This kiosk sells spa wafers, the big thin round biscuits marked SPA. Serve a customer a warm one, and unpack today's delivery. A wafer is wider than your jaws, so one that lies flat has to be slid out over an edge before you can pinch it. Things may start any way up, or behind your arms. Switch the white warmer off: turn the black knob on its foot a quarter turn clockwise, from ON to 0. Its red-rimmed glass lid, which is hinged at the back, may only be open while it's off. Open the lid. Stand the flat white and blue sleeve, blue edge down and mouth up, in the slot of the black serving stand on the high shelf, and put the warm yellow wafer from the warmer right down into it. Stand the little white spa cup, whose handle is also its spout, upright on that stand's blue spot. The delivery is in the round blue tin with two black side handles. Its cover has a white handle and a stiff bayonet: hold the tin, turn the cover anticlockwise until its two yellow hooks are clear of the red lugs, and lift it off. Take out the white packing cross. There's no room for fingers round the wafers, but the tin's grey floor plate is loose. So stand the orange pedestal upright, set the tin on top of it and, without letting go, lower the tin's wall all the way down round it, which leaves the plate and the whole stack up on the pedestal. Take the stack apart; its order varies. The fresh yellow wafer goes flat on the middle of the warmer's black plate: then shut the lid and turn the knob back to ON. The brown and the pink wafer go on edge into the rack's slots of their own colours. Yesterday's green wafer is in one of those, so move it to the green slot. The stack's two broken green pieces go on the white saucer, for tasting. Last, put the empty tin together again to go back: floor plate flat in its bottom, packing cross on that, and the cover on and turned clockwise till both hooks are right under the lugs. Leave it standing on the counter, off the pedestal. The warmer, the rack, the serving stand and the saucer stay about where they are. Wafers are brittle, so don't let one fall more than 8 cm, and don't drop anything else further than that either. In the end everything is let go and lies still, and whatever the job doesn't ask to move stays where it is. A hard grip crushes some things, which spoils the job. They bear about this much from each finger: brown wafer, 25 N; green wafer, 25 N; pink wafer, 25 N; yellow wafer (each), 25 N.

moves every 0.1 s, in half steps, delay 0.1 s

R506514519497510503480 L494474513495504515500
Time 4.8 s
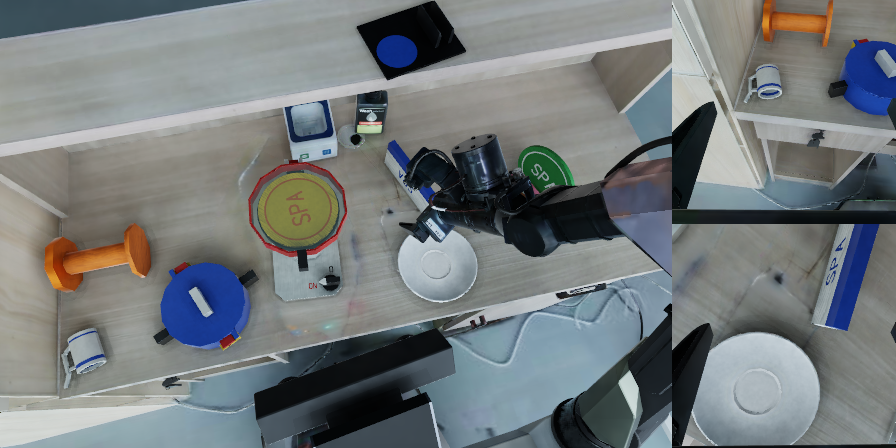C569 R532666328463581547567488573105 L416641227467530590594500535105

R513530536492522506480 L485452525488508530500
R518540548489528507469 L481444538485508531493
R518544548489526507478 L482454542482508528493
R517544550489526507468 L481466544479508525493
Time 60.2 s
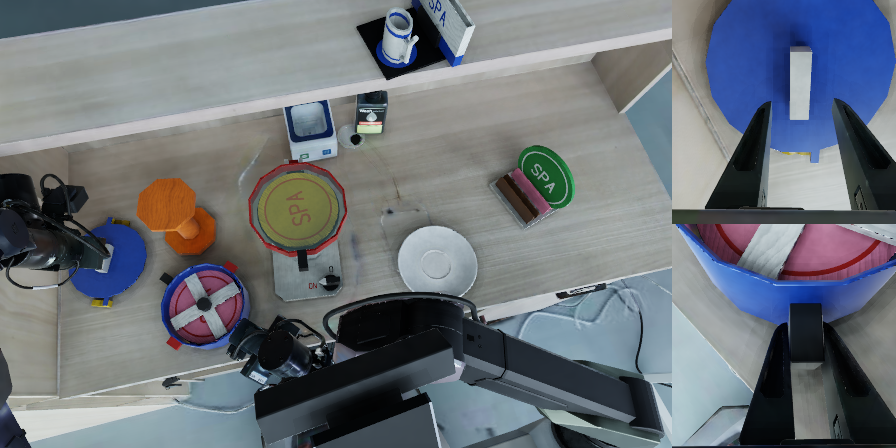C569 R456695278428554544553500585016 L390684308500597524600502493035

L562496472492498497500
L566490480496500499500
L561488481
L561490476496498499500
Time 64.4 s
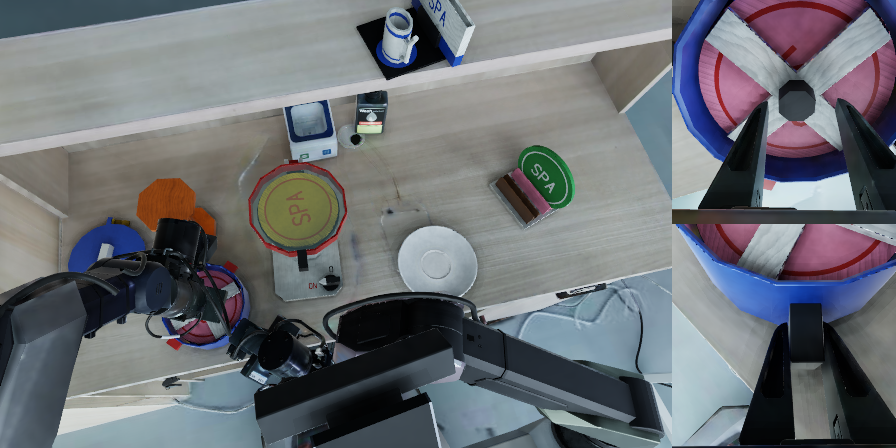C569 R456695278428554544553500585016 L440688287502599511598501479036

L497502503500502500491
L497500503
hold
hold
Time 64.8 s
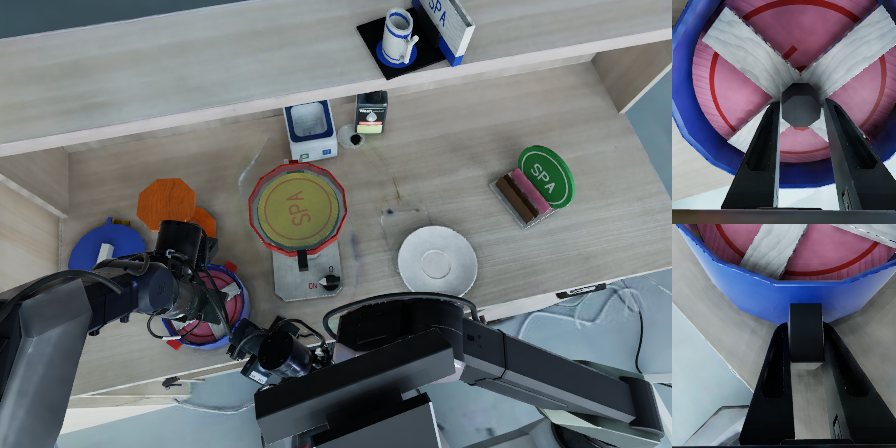C569 R456695278428554544553500585016 L440689287502600510598501478025

hold
L499500502500500500485
L499500502500500500485
L499500502500500500489
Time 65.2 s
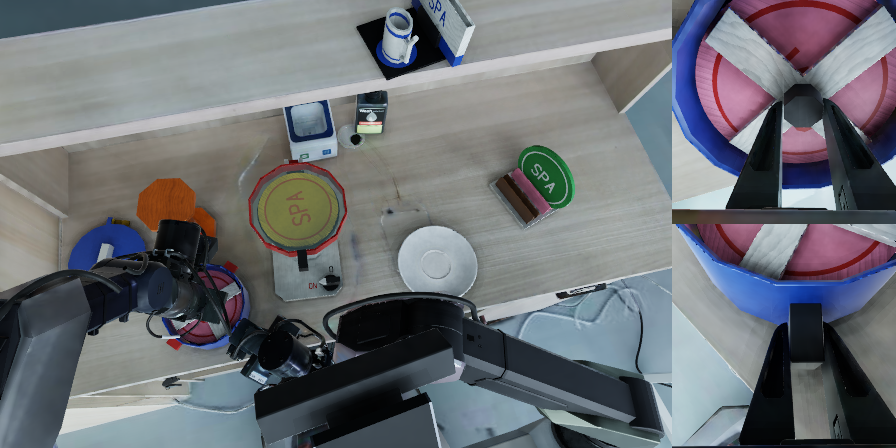C569 R456695278428554544553501585016 L440689288502599510598501478022

L500500500500500500489
L500500500500500500489
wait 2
L497470497
L495442496499500497490
L497450503
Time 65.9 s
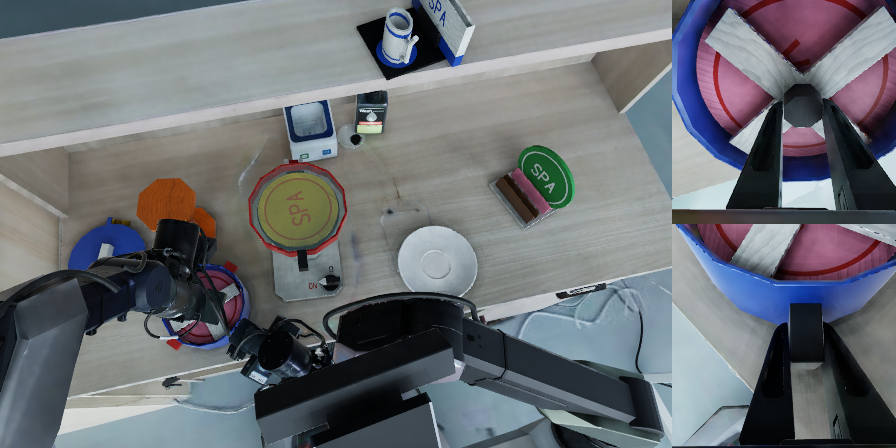C569 R456695278428554544553501585016 L440686287502600508598500478022

L479458495504504493490
L459462478499508489490
L442472470500500494490
L443488475507494498490
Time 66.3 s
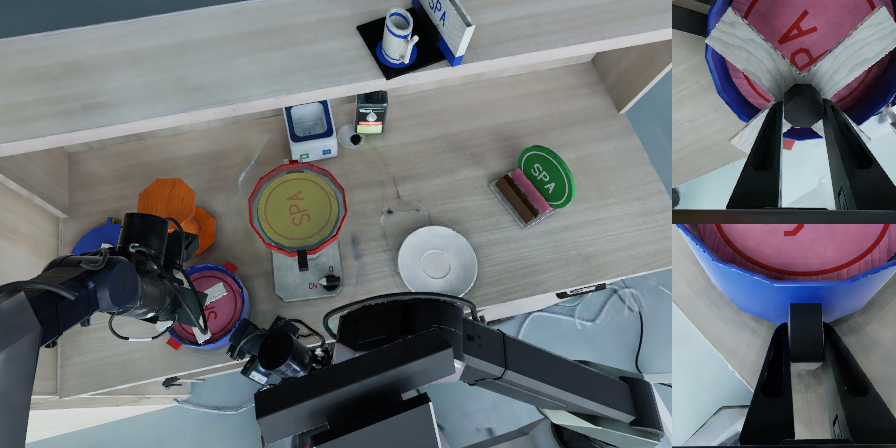C569 R456695278428554544553501585016 L435678285508599510596495474022

L449506470506494500490
L449510468506494502490
L448508472506494502490
L446508471508492503490
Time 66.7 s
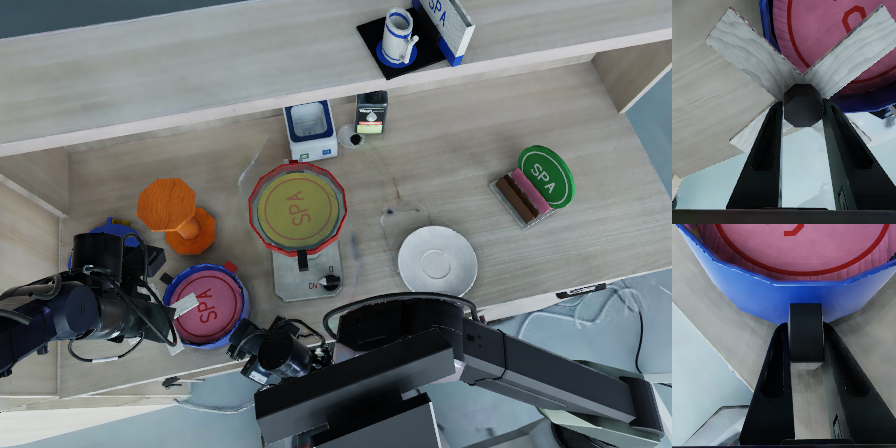C569 R456695278428554544553501585016 L424678280507599514597496477022

L446508471508492503490
L449508470506494502490
L448510472506494502490
L448514474506494502490
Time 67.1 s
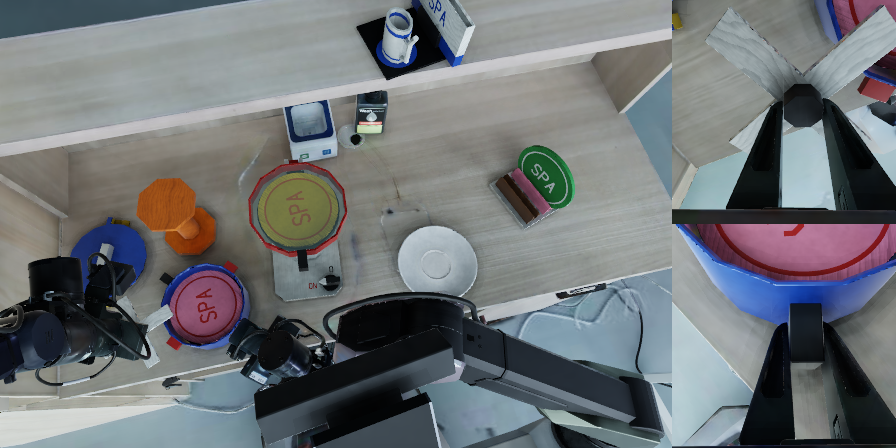C569 R456695278428554544553501585016 L414680275506598519598498480022

L457528477496498505490
L464540482487502506490
R500470500 L477554488484504505490
R503440499 L484558492485502506490
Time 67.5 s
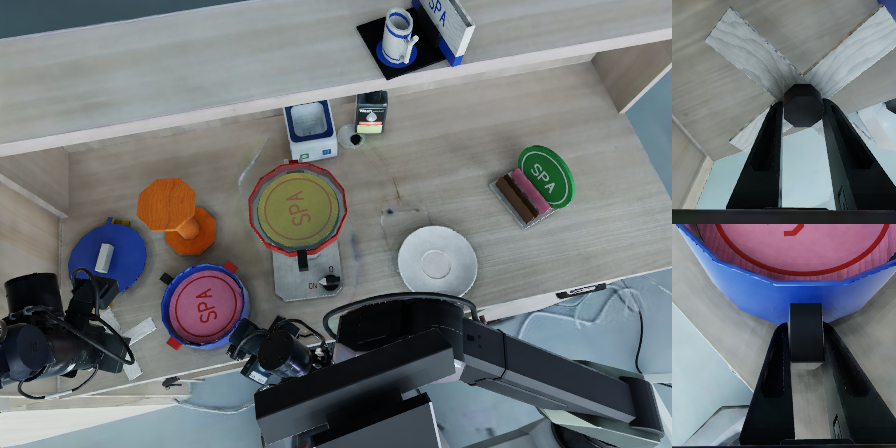C569 R456694278429554544553500585016 L407686270503599515598500479022

R507418498 L492550497492502504490
R506402502499502508490 L497540501
R500386506501506515490 L497536501
R495400509503506516490 L501526498
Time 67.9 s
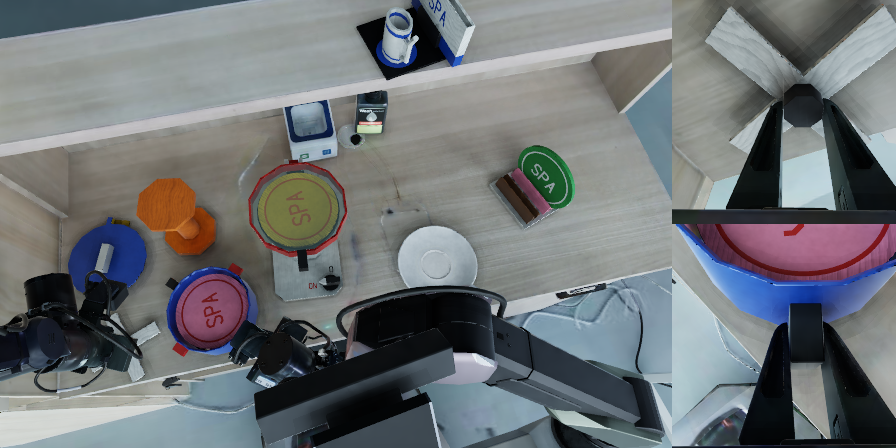C569 R461687276432560543552497586016 L405695270501599511598501478022

R495400509501506515490 L501514496498500499514
R501400509501506511490 L499504497
R503388511502508513490 L499504497498500499496
R494400511501508517490 L499502497500500500491
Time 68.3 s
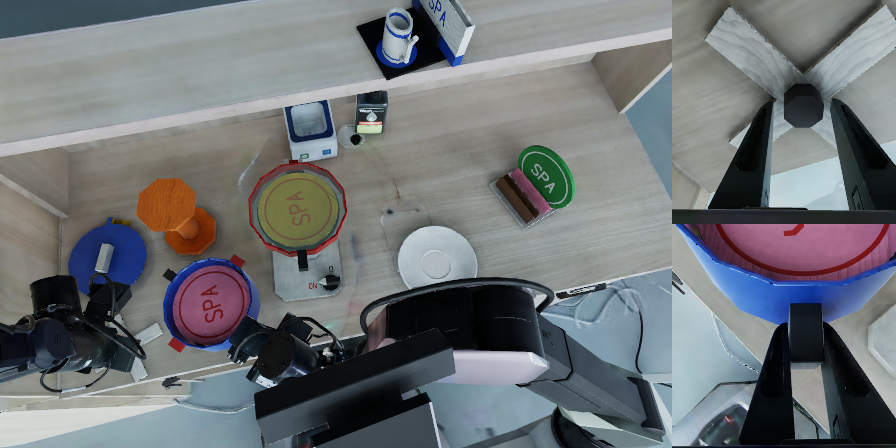C569 R464675276433560545554497584016 L405697270501599511598501478031

R493402515501510515490 L498502499499500502509
R496402518501514511490 L498500499499500502514
R496384520502518513490 L503502499498500499508
R490396518502514518490 L503502499
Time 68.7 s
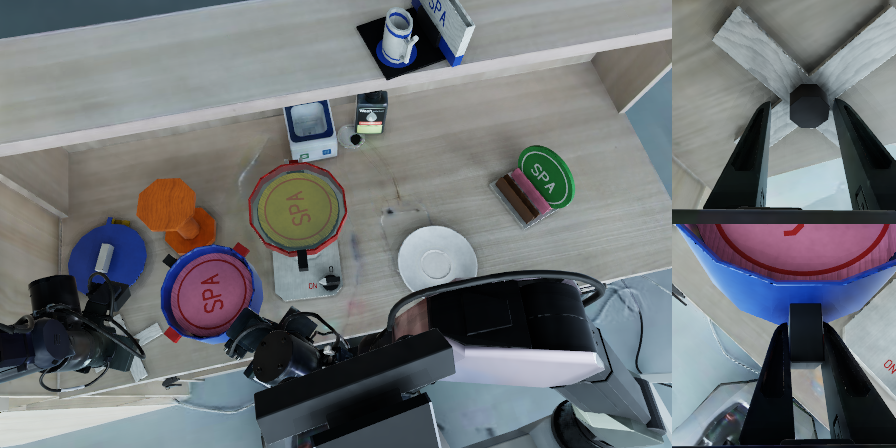C569 R466664277437560549559496581016 L404697271500599511598502478036

R483400526501516517490
R482406536500520513490
R480402540502522513490
R468418544501518517490 L501472496503500499500
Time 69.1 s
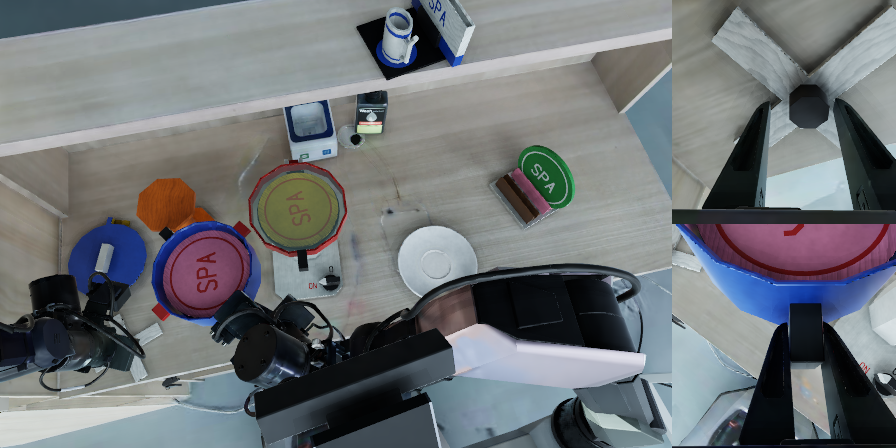C569 R465652281442559556567496574016 L404697271500599511598502478037

R461442548501516515490 L501442496
R468464540501512511490 L497442501
R465486541501510509490 L492438516523506501500
R459496547501510509490 L492432516534512499500
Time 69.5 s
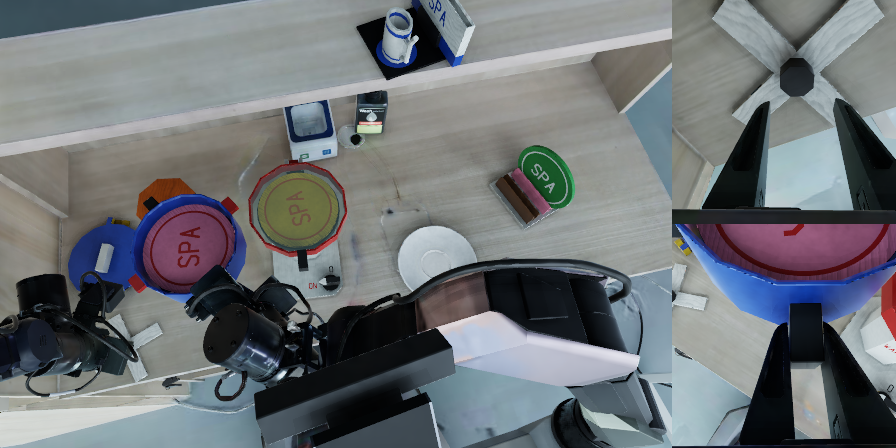C569 R460645286443557560572498570016 L405690269503599512597500477037

R451500553501510509490 L490420518540510499507
R451502553502510507490 L489420520540510499507
R451504551501510509490 L495428521538510494508
R451502551501510509490 L497432527537510491505
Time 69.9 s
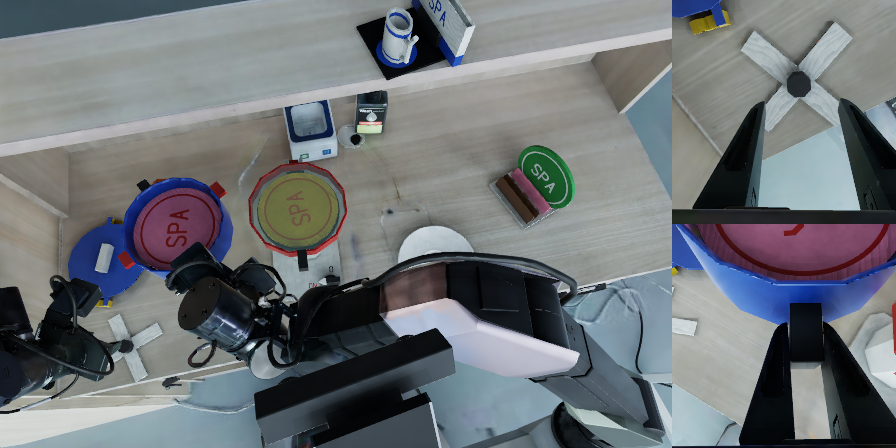C569 R452650295446557562575498566016 L405676273509593536595503469044

R451502551501508509490 L499436534537510489506
R451500553501508509490 L502440537536508487500
R451500553503510509490 L506438540536506487500
R451502553503510509490 L506434544535506489500
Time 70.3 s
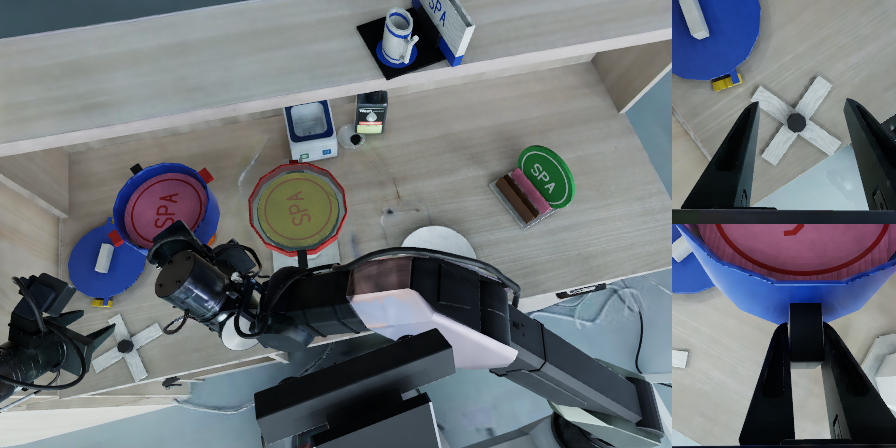C569 R444655303449558564577498563016 L408665280523580556592500462050

R467494535503506509490 L503456528523502495500
R485484520503504509490 L502460526521500494500
R492472510501504509490 L504454531524502491500
R494470511501504509490 L502452530525502494500
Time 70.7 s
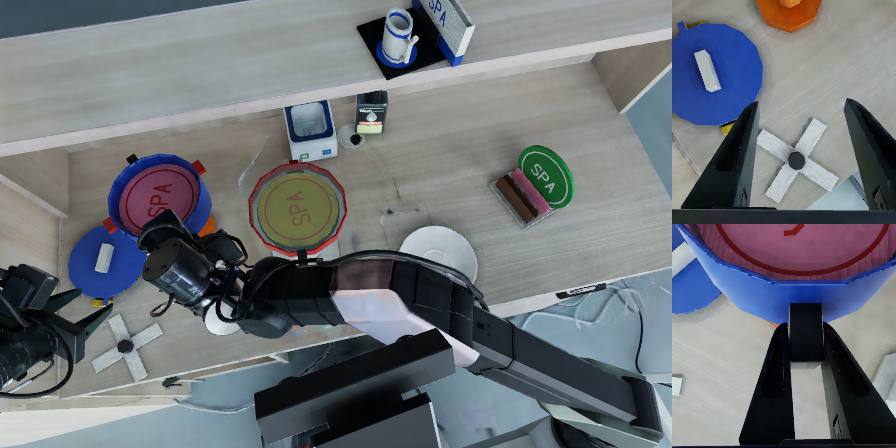C569 R440658308451557565579498562016 L410656286531567567591499459050

R495472509503502509490 L498470518515500499500
R495472509503502509490 L499474515513500500500
R497474508502502507490 L503472516511500497500
R497474508500502506490 L503472516513502498500
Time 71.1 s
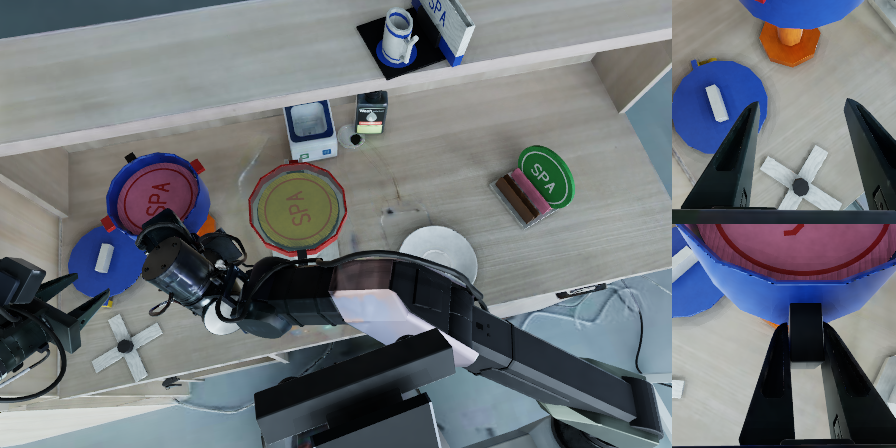C569 R439657308450556566579499561016 L411651290534559573591500458050

R498482506 L502476513513502498500
R499490504 L500478513511500499500
L501480511509500499500
L501480511509500499500
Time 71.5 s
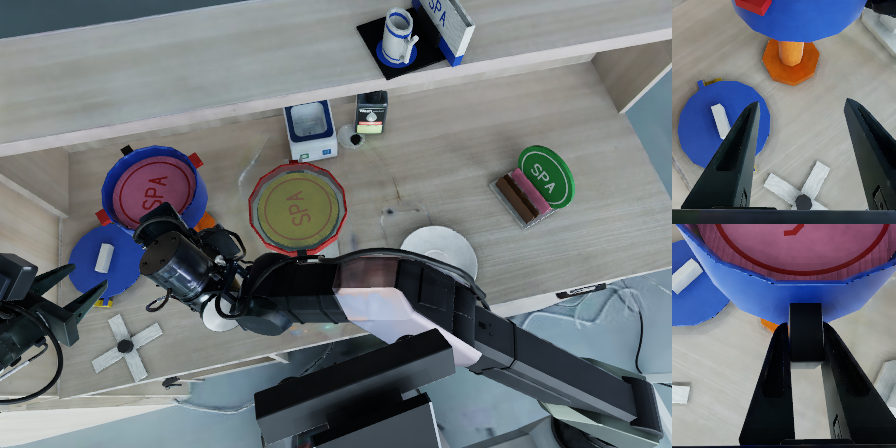C569 R439654309449555566579500561016 L411647292536553577590501457050

L501480511509500499500
L502484507507500498500
L501490504
L499492502
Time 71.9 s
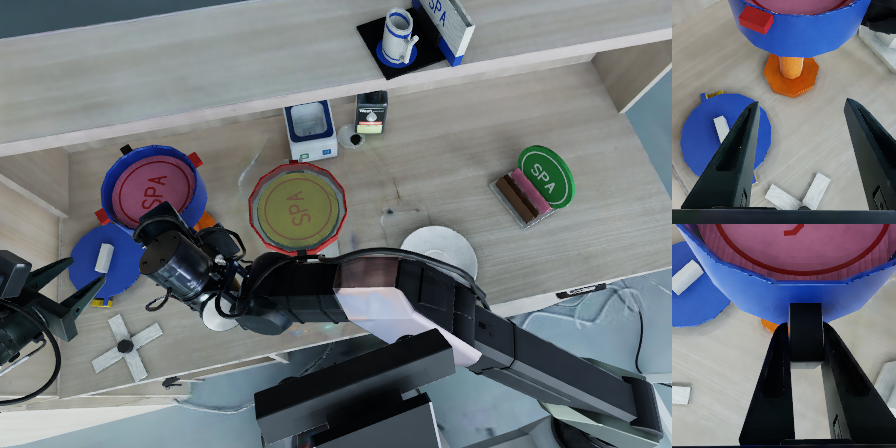C569 R439654309449555566579500561016 L411645293537550578590501456050

L499494502
L499494502
L499494502
L499494502
hold
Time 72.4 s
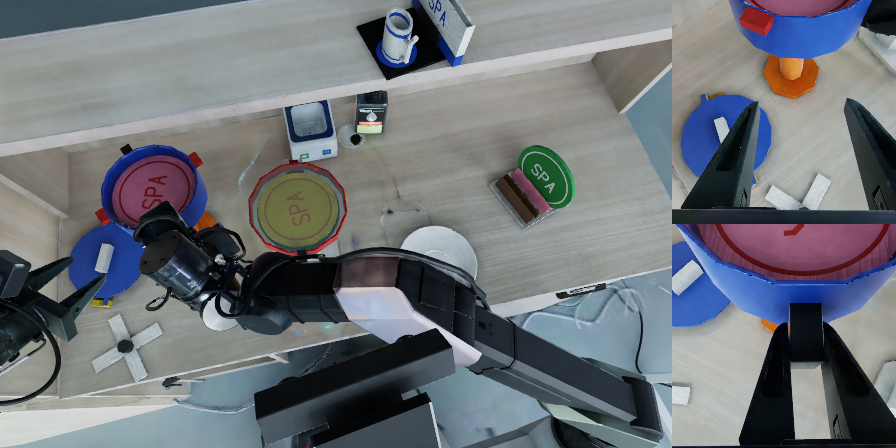C569 R439654309449555566579500561016 L411645293537549579590501457050

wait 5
R499504502
R498508506
R499522504
R499530502
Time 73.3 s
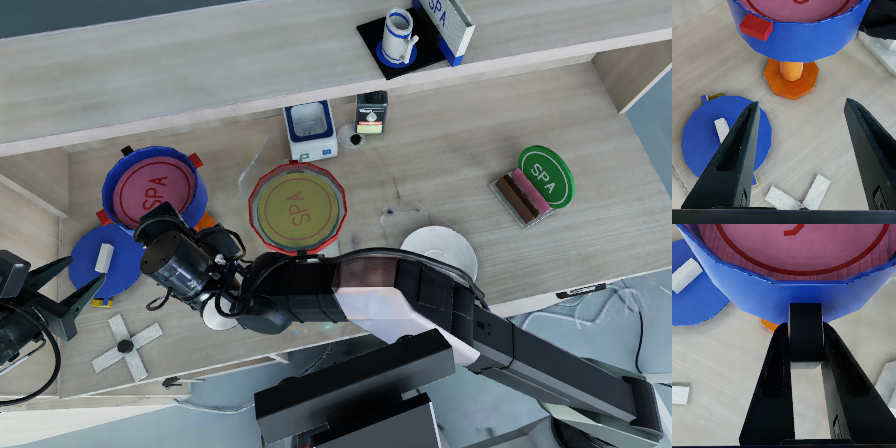C569 R439655309449555566579501561016 L411645293537549579590501457050

R500540500
R501544498
R501552496
R503562497
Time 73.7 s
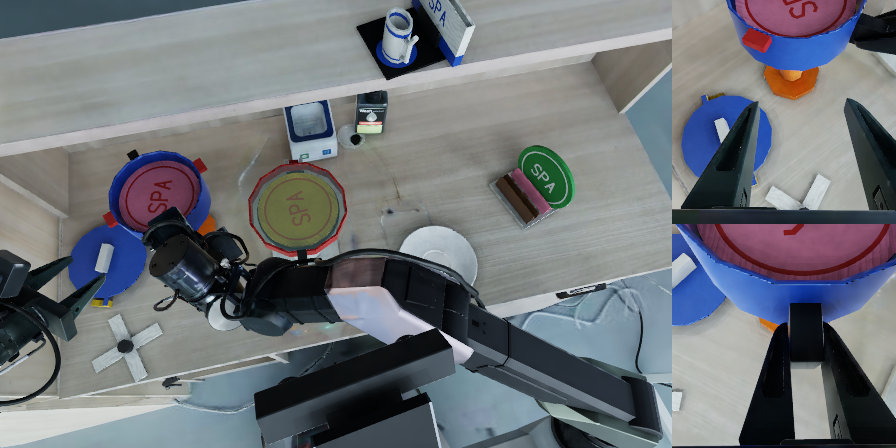C569 R438660310448554567580502560016 L411645293537549579590501457050

R504582493500498494490
R506592489499498491490
R508598490497498491490
R508600490497498491490
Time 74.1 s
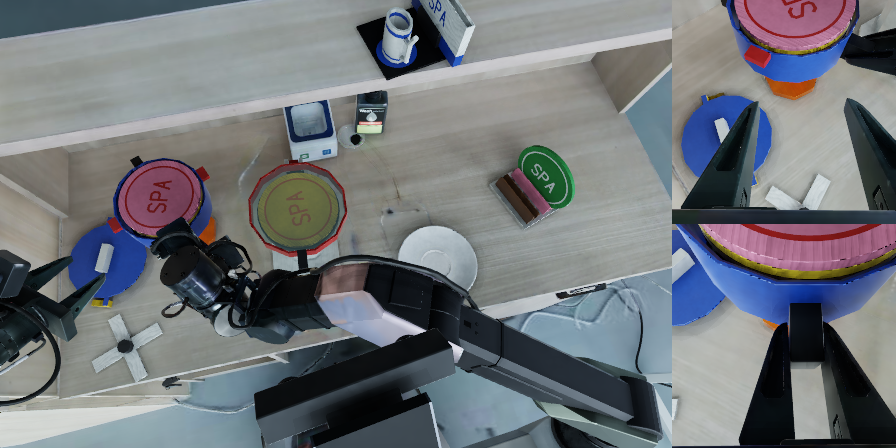C569 R437669310447551568580504560016 L411645293537549579590501457050

R509598492499498491490
R509594492499496491490
R510590491499496491490
R510586491499498491490
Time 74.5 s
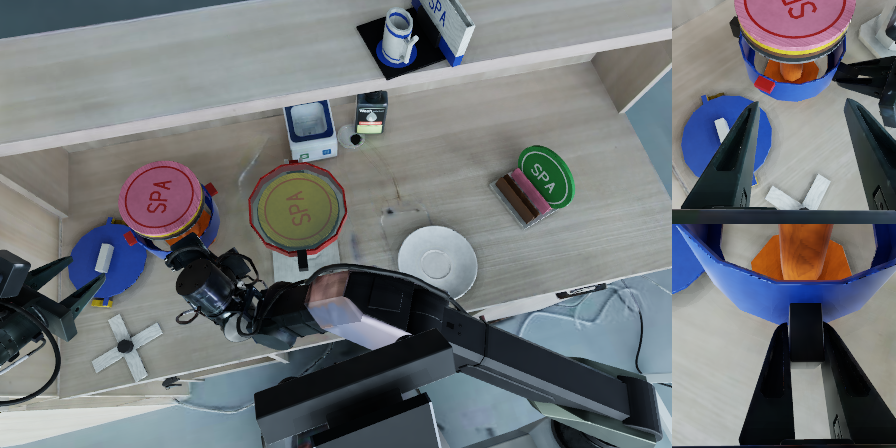C569 R437682309447552567580503560016 L411645293537549579590501457050

R509578492499498491490
R507572492499498491490
R508550494498498493514
R506532494497498495500
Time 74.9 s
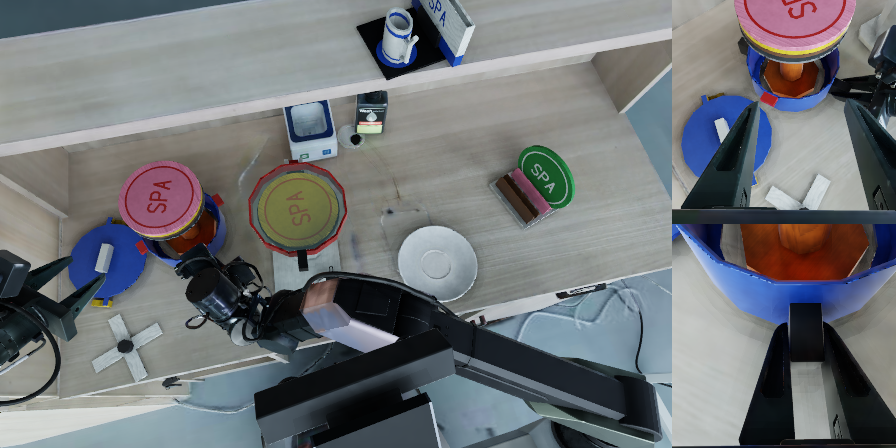C569 R438692309448553567580502560017 L411645293537549579590501457050

R506522496497498495500
R508526494499498491491
R511526493499498491490
R511528493497498491494
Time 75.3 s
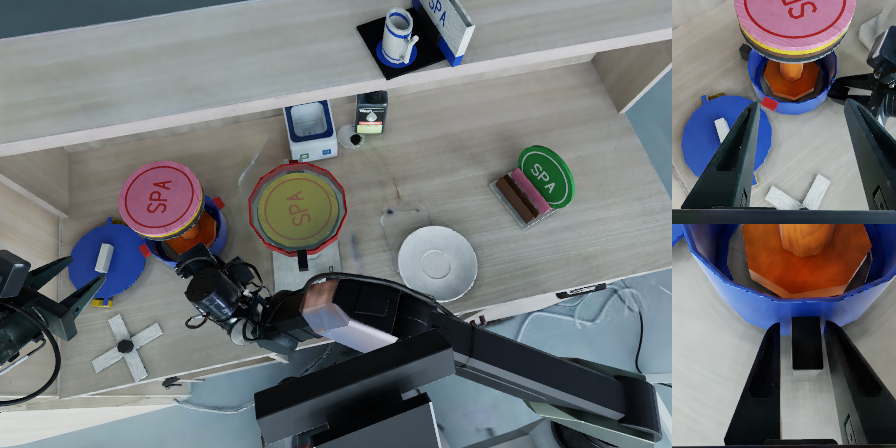C569 R437691309447552568580503560022 L411645293537549579590501457050

R508524494498498493500
R505516497
R503512497
R503508497499500497518
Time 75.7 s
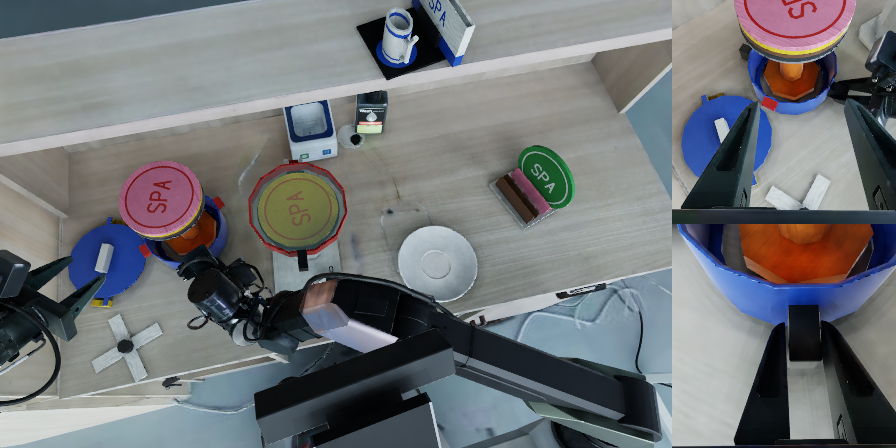C569 R438694309448554567580501560019 L411645293537549579590501457050

R501504498501500498518
R500500500500500500509
hold
hold
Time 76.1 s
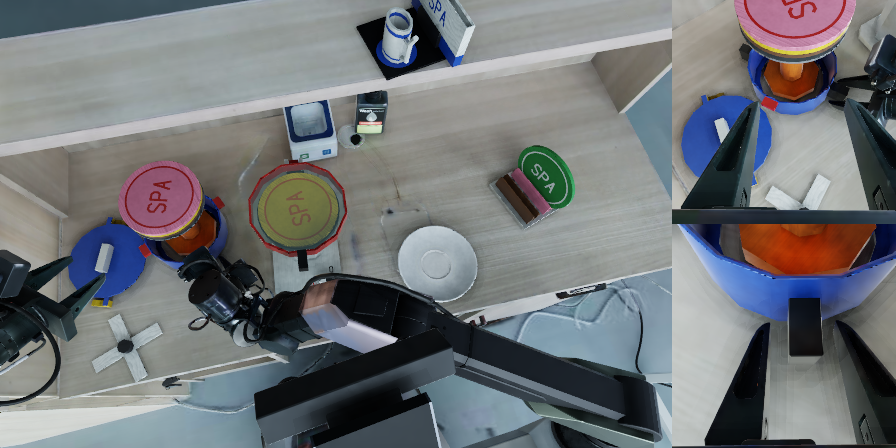C569 R438694308449554567580501561036 L411645293537549579590501457050

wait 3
R512486483
R523474468
R535468463503492497500
R536462461508484496500
R546468469511478491500
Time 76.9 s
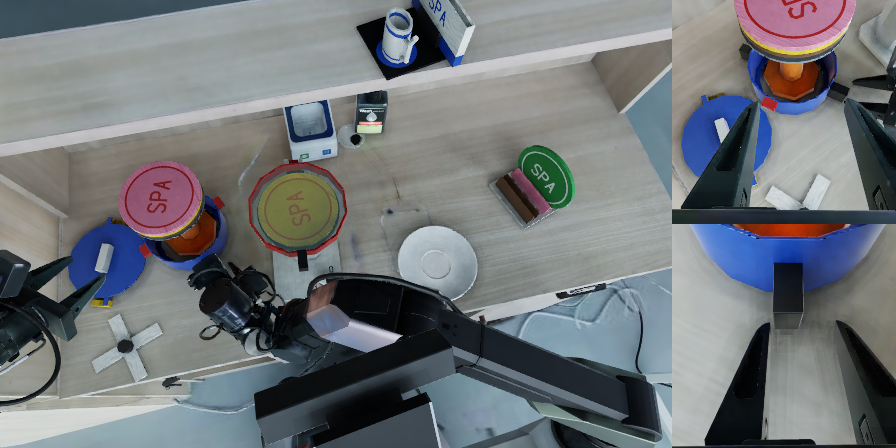C569 R444693304449554566578498562036 L411645293537549579590501457050

R551476473514476490500
R555480474514476490500
R556482472513474487500
R555482474513474487500
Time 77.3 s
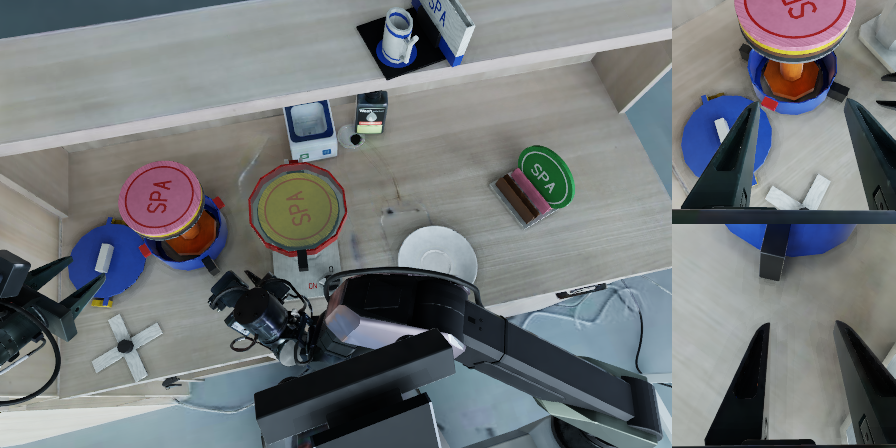C569 R454690299442553562565485574036 L411645293537549579590501457050

R554478476514474490500
R554478476512474489500
R556482477512474489500
R554476482506476494495
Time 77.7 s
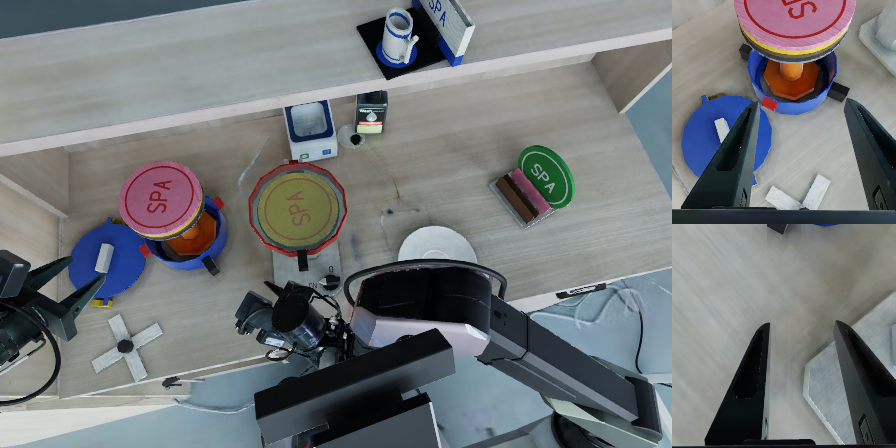C569 R465687293435553554547472584036 L411645293537549579590501457050

R555474487501476496495
R556468498497476501500
R556464502492478504500
R558464509485480506500
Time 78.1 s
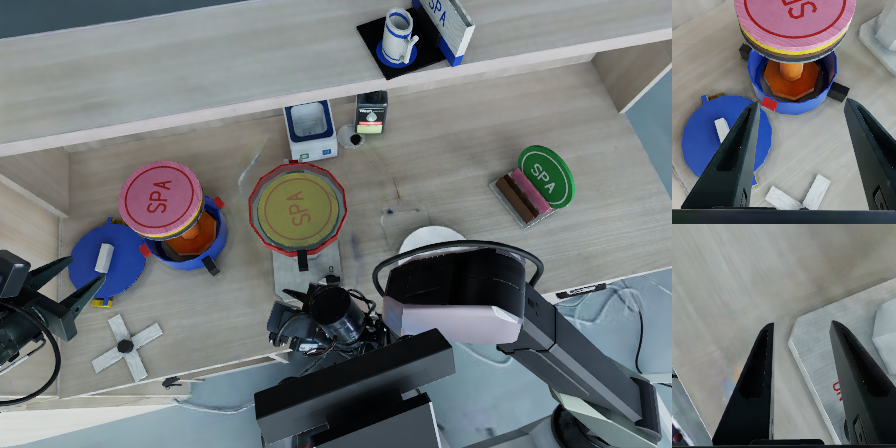C569 R475684289426554541530472591031 L411645293537549579590501457050

R554460514482480509500
R556472521480478508495
R558486524481476506495
R558508530485480501500
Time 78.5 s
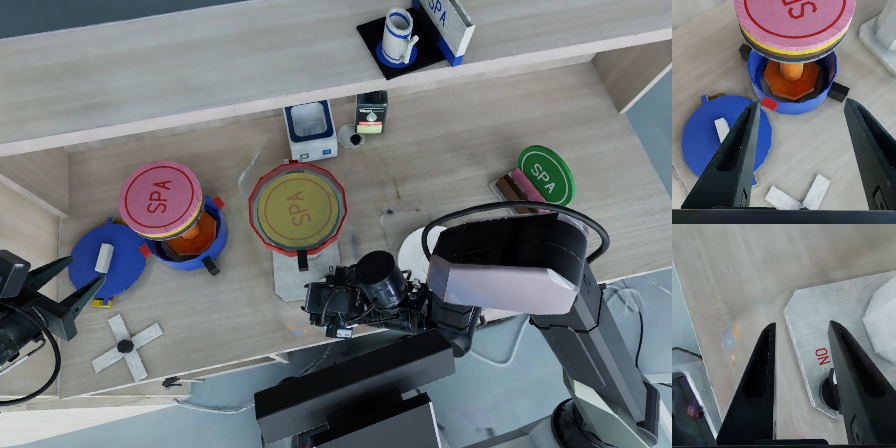C569 R485679290418554518513487598028 L411645293537549579590501457050

R552520532487482500500
R544530527490484499500
R534530524492488497500
R523526518494490498500
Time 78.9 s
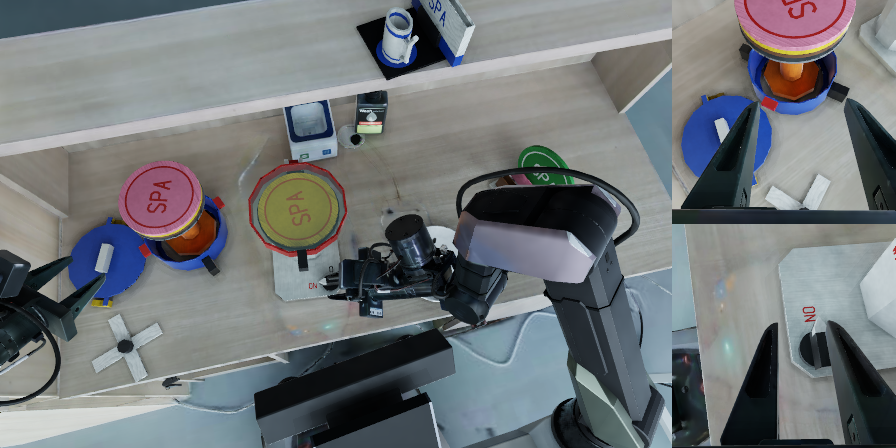C569 R495682295416555502499495600027 L411645293537549579590501457050

R513518513496496499500
R511514510496496499500
R510514508496492499500
R511514512
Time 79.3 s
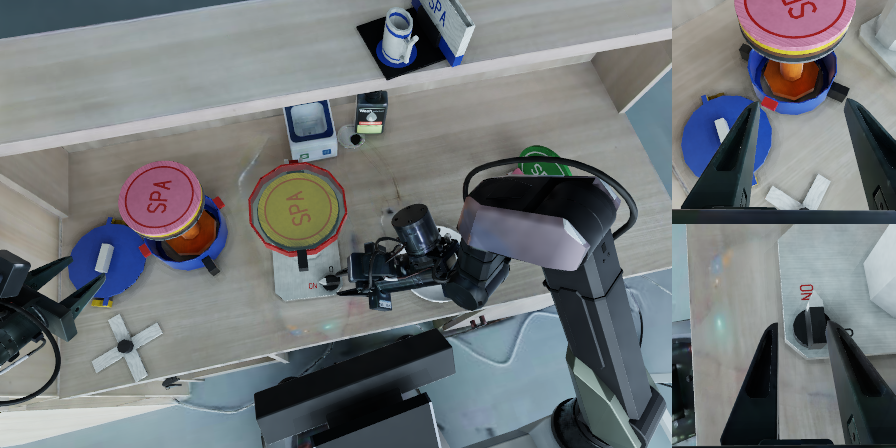C569 R498686297417555495493498600027 L411645293537549579590501457050

R509512510498496499500
R509512505498494499500
R509512510496496499500
R509512510496496499500
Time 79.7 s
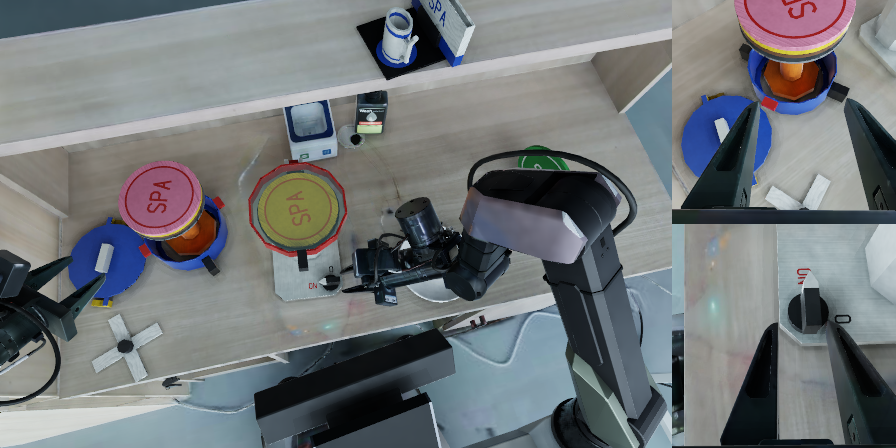C569 R500687298417556492490500600027 L411645293537549579590501457050

R506508506
R501504503
hold
hold
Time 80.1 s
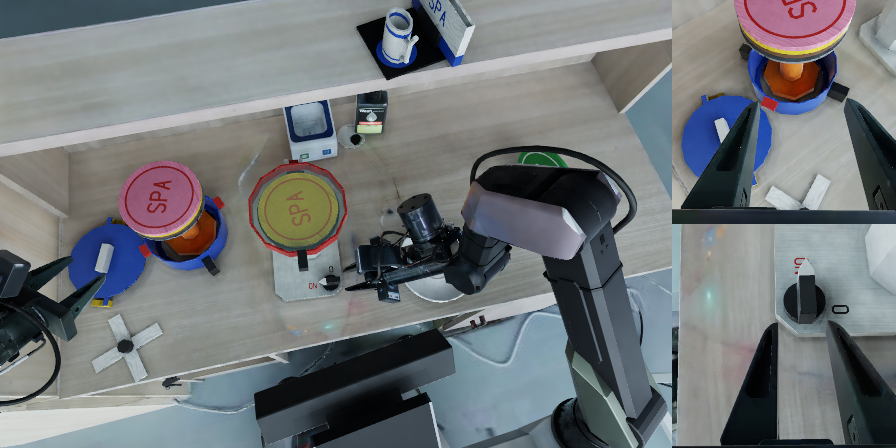C569 R501688299418556490489501599027 L411645293537549579590501457050

hold
R486508504
R473516506
R468520502
R468522494
R481514494500498500481
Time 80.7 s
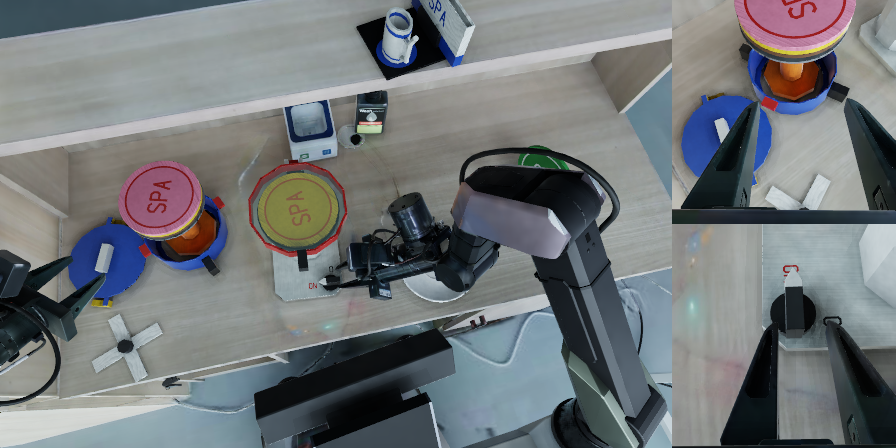C569 R497691300418556491490501599027 L411645293537549579590501457050

R492506497500498500481
R498502499500500500491
R497502503
R499502504
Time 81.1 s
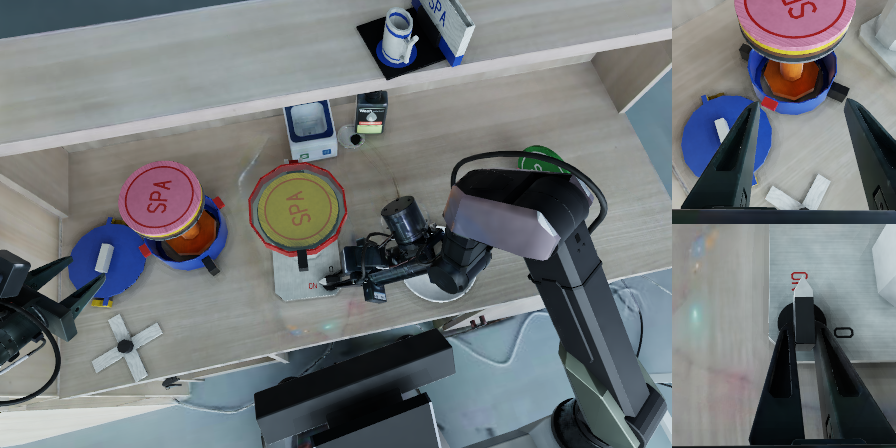C569 R496692299418556489488502599010 L411645293537549579590501457050

R499502504
R499502504
R499502504
R499502504503516499500
R499502504503532497500
R499502504502538494500
R497502501502538494500
R498502499502536494500
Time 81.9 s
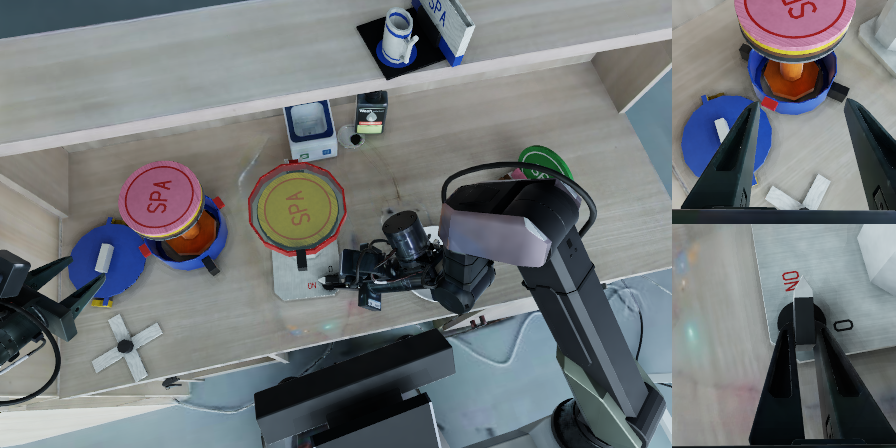C569 R495692299419558506509502600010 L411645293537549579590501457050

R498502499502536494500
R499502497500536494500
R499502497498536493500
R498502499497536495500
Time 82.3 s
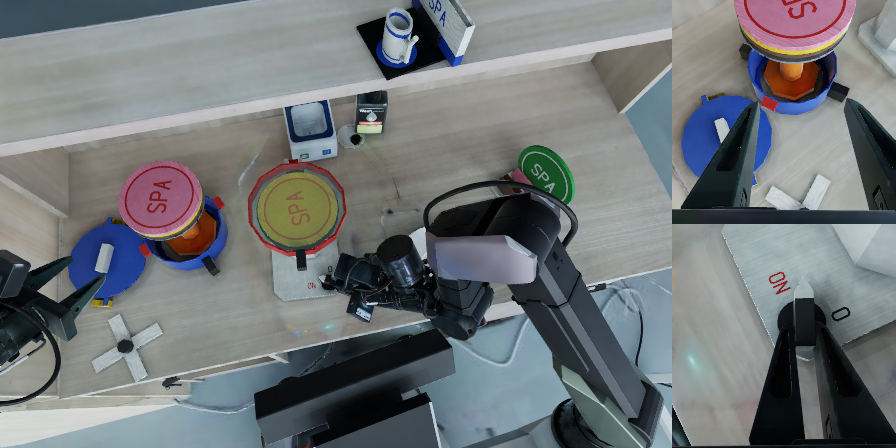C569 R495692299426561527535501594010 L411645293537549579590501457050

R498502499497536495500
R498502499499536496500
R498502499501536498500
R498502499500536500500
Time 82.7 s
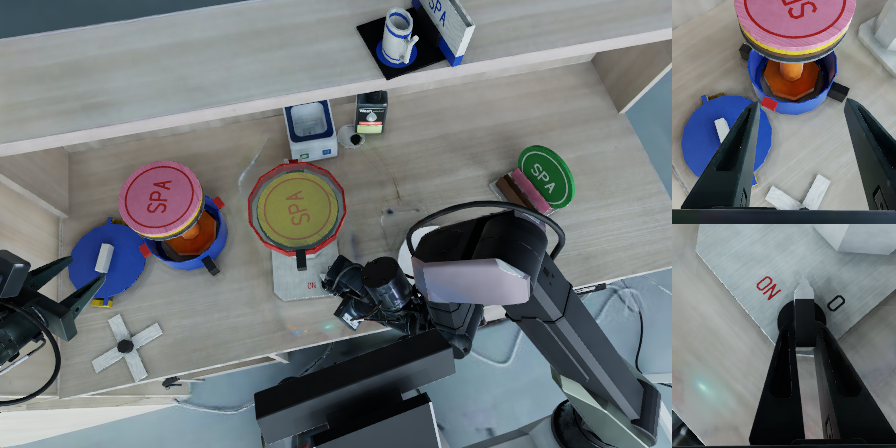C569 R495692299437564544558501581010 L411645293537549579590501457050

R500502500500536500500
R497500501504538501500
R497500501506538502500
R499502502505536504500
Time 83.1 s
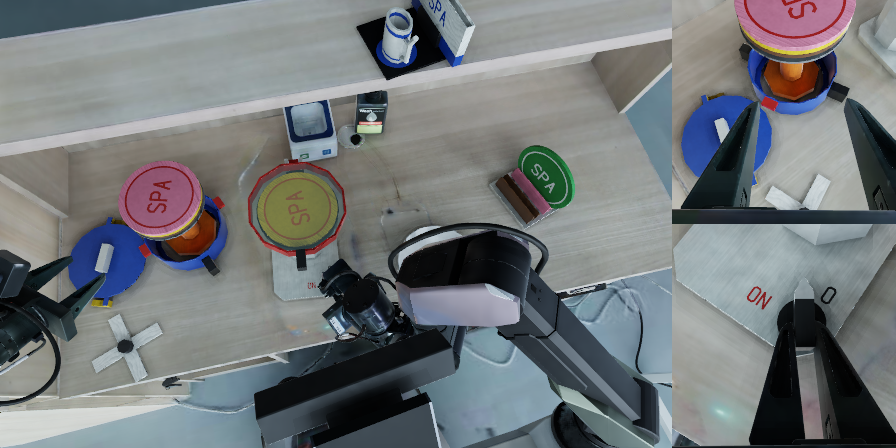C569 R494692299451563560578501563010 L411645293537549579590501457050

R499502502507536504500
R499502502508538503500
R499502502506538502500
R499500502502536501500
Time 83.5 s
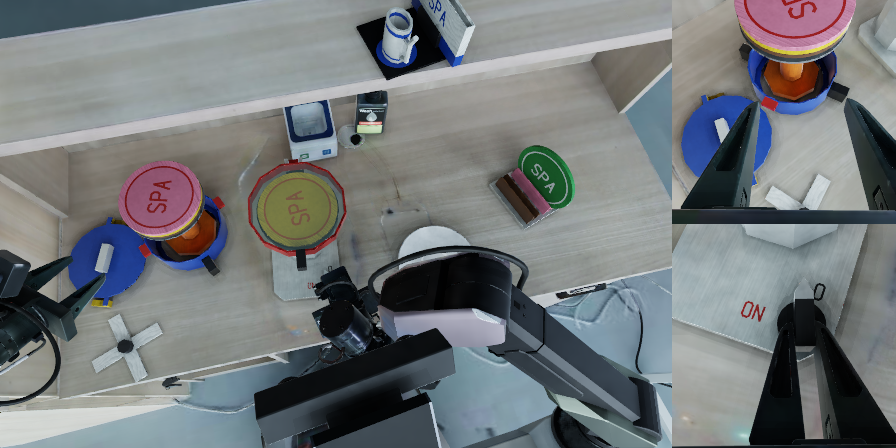C569 R494692299467559574591501540010 L411645293537549579590501457050

R499502502500536500500
R499502502501536498500
R499500502501536498500
R499500502501522498500
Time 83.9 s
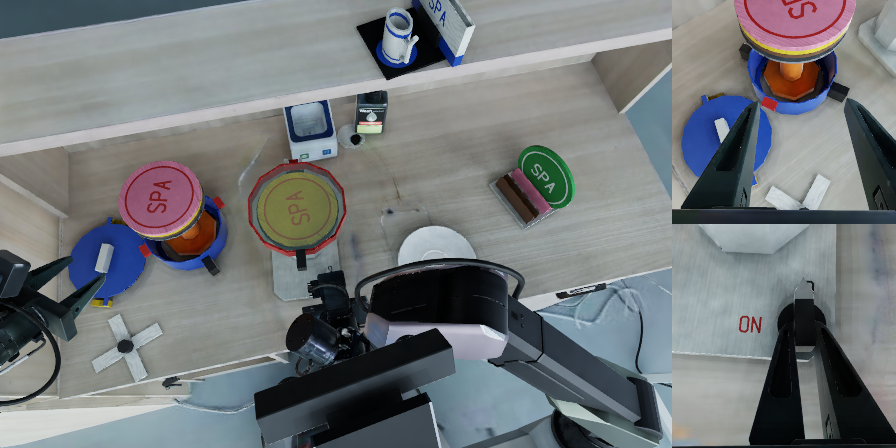C569 R494692299487558580599502515010 L411645293537549579590501457050

R499500502501506498500
R501502503500502500516
R501502503500502500516
R501500503500500500511
